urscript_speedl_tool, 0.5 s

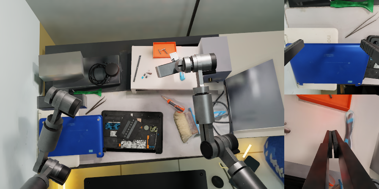R 125 1192 436, -4 95 32, 96 -5 27, 3. L -291 1182 266, -6 99 11, 100 5 7, 92. Camera 1310, 0 97 26, 100 0 0

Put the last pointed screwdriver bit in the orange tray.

speedl(in_tool([0.160, 0.020, 0.057, -0.10, 0.53, -0.87]), a=5) # right
rq_move(255) # right
speedl(in_tool([0.000, 0.000, 0.000, 0.00, 0.00, 0.00]), a=5) # left
rq_move(0) # left
